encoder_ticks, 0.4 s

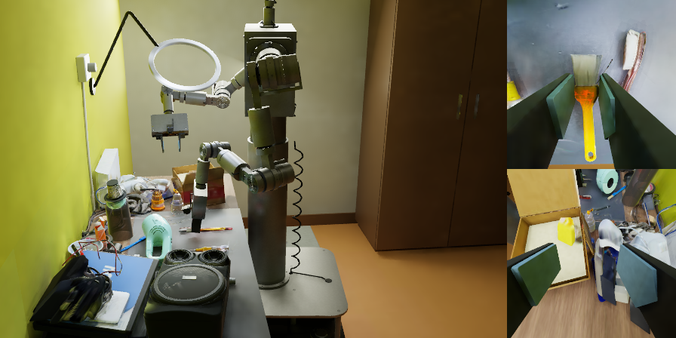R joints 139 -79 -106 -51 64 99 -88, 408 -146 197, -13 68 -72, 98 19 0, 59. L joints -80 -81 147 -112 11 95 -62, 268 281 45, 14 2 -99, 10 -99 -1, 23. Torso joints 93. Base. Camera 61 1986 883, 0 -94 -34, -100 0 0
3633,1152,838,1463,2778,3180,1046,59,1137,1122,3720,779,2177,3133,1346,23,93,0,0,2048

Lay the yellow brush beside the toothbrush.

3633,1152,838,1463,2778,3180,1046,60,1146,1122,3708,841,2179,3066,1348,17,93,0,0,2048
